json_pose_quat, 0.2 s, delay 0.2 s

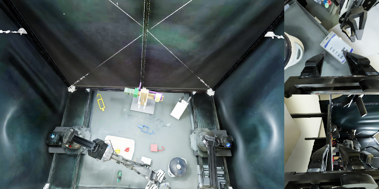R -381 -117 7, 41 91 -1, 1 0 100, 26. L -285 -133 12, -36 -41 -84, -75 66 -1, 62. Camera -205 21 1227, 44 -2 -90, 1 -100 3
{"right": {"position": [-0.381, -0.117, 0.007], "rotation": [0.145, 0.151, 0.693, 0.690], "gripper": 0.026}, "left": {"position": [-0.285, -0.133, 0.012], "rotation": [0.259, 0.394, -0.874, 0.120], "gripper": 0.062}}

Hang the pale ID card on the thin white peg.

{"right": {"position": [-0.361, -0.115, 0.003], "rotation": [0.182, 0.190, 0.684, 0.680]}, "left": {"position": [-0.296, -0.123, 0.007], "rotation": [0.254, 0.383, -0.881, 0.112]}}
